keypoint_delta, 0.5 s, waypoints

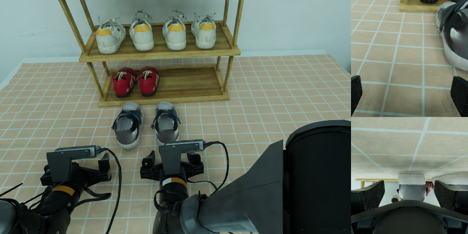R -22 459 293, -7 45 89, -100 0 -8, 86. L -237 452 274, -8 46 88, 100 1 9, 92. Camera 496, -2 73 68, 100 2 0

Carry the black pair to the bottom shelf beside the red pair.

R495505530513499502487501498 L499501499496500499505499501
